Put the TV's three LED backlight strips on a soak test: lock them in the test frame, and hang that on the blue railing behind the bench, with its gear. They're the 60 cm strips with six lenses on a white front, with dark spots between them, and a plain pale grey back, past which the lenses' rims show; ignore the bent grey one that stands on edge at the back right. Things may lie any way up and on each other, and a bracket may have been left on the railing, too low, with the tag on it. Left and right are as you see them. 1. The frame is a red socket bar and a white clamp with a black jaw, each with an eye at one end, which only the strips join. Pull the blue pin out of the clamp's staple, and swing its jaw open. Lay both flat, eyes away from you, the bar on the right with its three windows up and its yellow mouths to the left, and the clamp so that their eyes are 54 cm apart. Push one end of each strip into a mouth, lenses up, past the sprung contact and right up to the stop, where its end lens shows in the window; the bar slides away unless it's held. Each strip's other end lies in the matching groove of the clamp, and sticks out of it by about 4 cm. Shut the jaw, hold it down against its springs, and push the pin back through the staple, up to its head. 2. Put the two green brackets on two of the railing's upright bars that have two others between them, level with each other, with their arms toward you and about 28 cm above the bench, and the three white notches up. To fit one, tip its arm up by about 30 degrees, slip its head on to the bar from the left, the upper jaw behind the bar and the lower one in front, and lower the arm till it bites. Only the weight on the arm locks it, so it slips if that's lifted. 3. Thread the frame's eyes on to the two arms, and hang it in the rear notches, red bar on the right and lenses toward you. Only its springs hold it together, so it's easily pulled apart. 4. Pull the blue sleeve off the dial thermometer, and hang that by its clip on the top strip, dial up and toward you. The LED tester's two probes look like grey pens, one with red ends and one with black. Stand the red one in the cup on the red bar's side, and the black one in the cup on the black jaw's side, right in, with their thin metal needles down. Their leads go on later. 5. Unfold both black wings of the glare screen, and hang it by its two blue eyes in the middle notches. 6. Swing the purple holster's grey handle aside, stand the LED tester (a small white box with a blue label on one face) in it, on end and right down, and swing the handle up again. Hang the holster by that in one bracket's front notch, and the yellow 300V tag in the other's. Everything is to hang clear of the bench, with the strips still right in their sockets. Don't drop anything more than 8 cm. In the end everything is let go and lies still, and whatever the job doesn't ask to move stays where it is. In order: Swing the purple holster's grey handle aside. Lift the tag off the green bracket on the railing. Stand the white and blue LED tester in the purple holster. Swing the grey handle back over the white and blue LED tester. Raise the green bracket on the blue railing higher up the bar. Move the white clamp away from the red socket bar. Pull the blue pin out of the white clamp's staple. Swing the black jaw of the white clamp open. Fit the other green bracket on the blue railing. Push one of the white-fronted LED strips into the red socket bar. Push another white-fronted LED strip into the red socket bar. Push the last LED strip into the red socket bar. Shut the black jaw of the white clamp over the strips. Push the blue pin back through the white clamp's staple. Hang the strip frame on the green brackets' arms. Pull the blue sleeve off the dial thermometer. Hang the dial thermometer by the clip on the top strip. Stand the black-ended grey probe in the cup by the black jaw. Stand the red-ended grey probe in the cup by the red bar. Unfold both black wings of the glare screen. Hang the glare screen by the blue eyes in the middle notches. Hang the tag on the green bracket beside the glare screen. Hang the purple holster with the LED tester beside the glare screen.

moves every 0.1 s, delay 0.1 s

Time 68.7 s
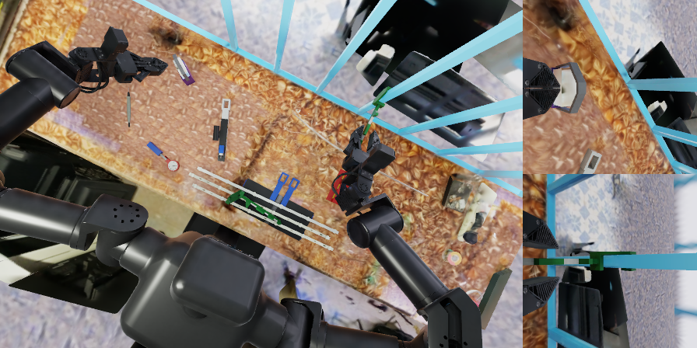C591 R580703277537557573589500455033e584622162 L416718333558576528544500410000e352628243

R501502502
R501502502
R501501502
R501501502
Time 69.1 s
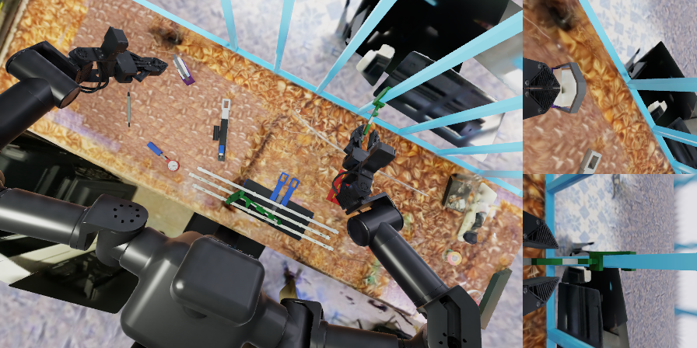C591 R581704278537557573589500455033e584622163 L416718333558576528544500410000e352628243

R500502502
R500502502
R501502502
R501501502
